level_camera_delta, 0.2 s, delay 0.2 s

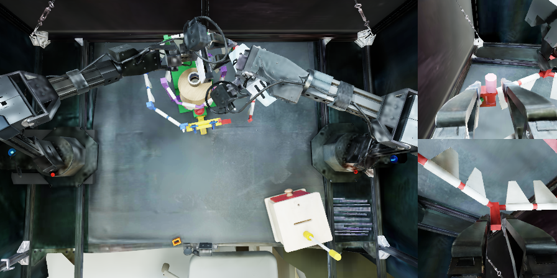R 147 629 215, 24 96 15, -55 0 83, 12. L 83 628 299, 97 17 20, 20 0 -98, 25. Camera 857, 2 100 9, 100 -2 0

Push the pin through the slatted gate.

R500500500500500500488 L468470496503493498501
